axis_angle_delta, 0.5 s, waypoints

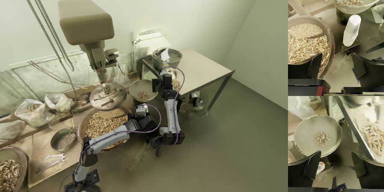R 237 -417 375, 87 -32 -37, -34 -94 1, 87. L 120 -161 265, 86 -30 -40, -37 -93 -9, 87. Camera -324 30 999, 61 -34 -72, -48 -88 0

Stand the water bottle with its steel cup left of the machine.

right position: 0.0 0.0 0.0
left position: 3.8 -9.3 -8.0; rotation: -0.65 -0.56 0.51 10.0
